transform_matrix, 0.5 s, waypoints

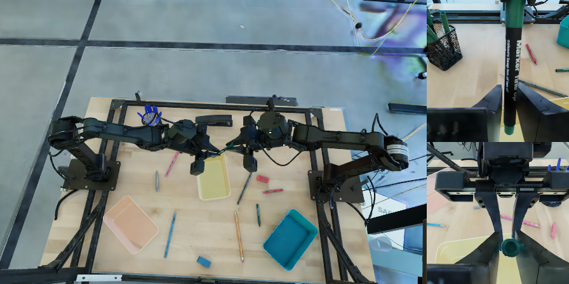R 57 -55 243, 0 88 -48, 100 0 0, 12. L 57 -8 178, 0 -86 -51, -100 0 -1, 11. Camera -298 -6 1039, 42 1 -91, 5 -100 1
right matrix: 0.005 1.000 0.000 0.057 0.484 -0.003 0.875 -0.055 0.875 -0.005 -0.484 0.243; gripper: 0.012
left matrix: -0.004 -1.000 0.003 0.057 -0.508 0.000 -0.861 -0.008 0.861 -0.005 -0.508 0.178; gripper: 0.011

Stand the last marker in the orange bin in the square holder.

right matrix: 0.005 1.000 0.002 0.057 0.486 -0.004 0.874 -0.054 0.874 -0.004 -0.486 0.243; gripper: 0.000
left matrix: -0.008 -1.000 -0.005 0.056 -0.508 0.009 -0.861 -0.008 0.861 -0.005 -0.508 0.178; gripper: 0.028
